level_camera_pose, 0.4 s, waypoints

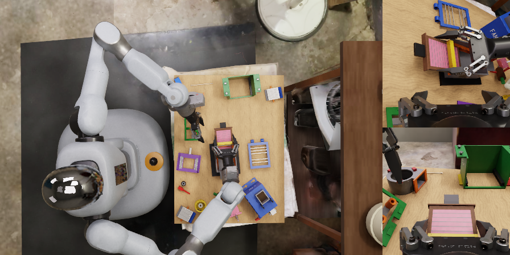R 198 1920 -20, -8 54 84, 100 0 10, 80. L 100 1851 -12, 40 74 -54, -2 -58 -82, 91. Camera 1992, 2 100 1, 100 -2 0
R550980245492554584600500510080 L525963247540574446498442418091

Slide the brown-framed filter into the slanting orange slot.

R550980245492554584600500509092 L527964248541571443499437422052
